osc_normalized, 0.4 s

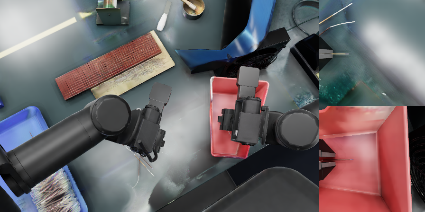R 217 -234 32, 17 -12 -98, -61 -79 0, 9. L 278 -8 18, 0 0 -100, -74 -67 0, 1. Camera 161 24 836, 23 -13 -96, -49 -87 0

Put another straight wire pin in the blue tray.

[0.000, 0.000, 0.000, 0.000, 0.000, 0.000, 0.86, 0.023, 0.079, 0.134, 0.001, 0.006, 0.003, 1.00]
